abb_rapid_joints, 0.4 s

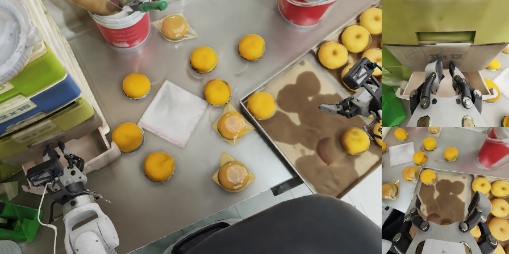R joints -104 -62 136 -112 -32 -44 65, 359 -455 167, 75 30 -59, 37 -93 0, 120. L joints 94 -95 -89 -104 94 2 -8, 513 242 157, 99 4 -11, 5 -100 0, 12. Camera 197 23 1001, 26 -12 -96, -42 -91 0
T_ROB_R: MoveAbsJ [-104.3,-61.9,136.5,-112.2,-32.0,-44.2,65.4], vmax, fine, tool0;
T_ROB_R: g_MoveTo 120.2;
T_ROB_L: MoveAbsJ [93.7,-94.9,-89.3,-103.8,93.5,1.9,-8.0], vmax, fine, tool0;
T_ROB_L: g_MoveTo 12.2;

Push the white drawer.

T_ROB_L: MoveAbsJ [92.0,-94.8,-89.5,-102.5,93.5,1.9,-8.1], vmax, fine, tool0;
T_ROB_L: g_MoveTo 11.7;
